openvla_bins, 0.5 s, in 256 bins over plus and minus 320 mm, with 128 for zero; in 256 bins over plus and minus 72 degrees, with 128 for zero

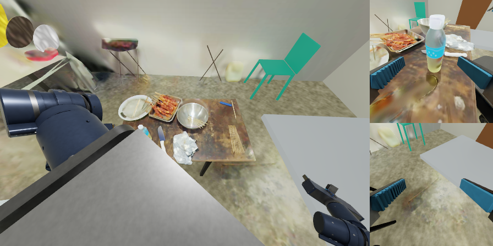R 678 315 613, 49 -12 87, 76 54 -36, 92. L -369 68 777, 82 -8 57, 43 74 -51, 90. Base. Head 41 56. Camera 821, 0 -56 -83

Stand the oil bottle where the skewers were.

128 128 128 128 128 128 254 157 129 145 128 128 128 248 128 128 128 128 128
